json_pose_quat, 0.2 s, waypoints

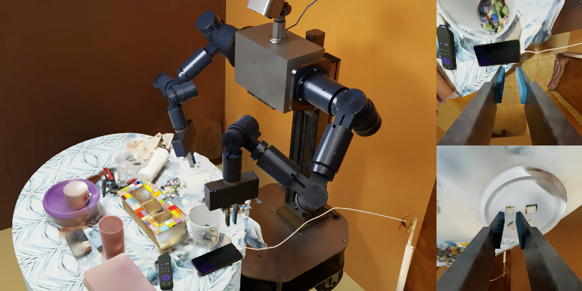R 260 -179 20, -17 18 -97, -73 -69 0, 17. L 419 318 163, 0 0 -100, -98 18 0, 17. Camera 1127 1303 1279, -46 -69 -56, -83 56 0
{"right": {"position": [0.260, -0.179, 0.020], "rotation": [0.048, -0.912, 0.392, 0.114], "gripper": 0.017}, "left": {"position": [0.419, 0.318, 0.163], "rotation": [0.000, 0.642, -0.767, 0.001], "gripper": 0.017}}

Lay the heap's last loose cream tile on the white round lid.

{"right": {"position": [0.259, -0.179, 0.030], "rotation": [0.048, -0.912, 0.392, 0.113], "gripper": 0.016}, "left": {"rotation": [-0.001, 0.641, -0.767, 0.001], "gripper": 0.016}}
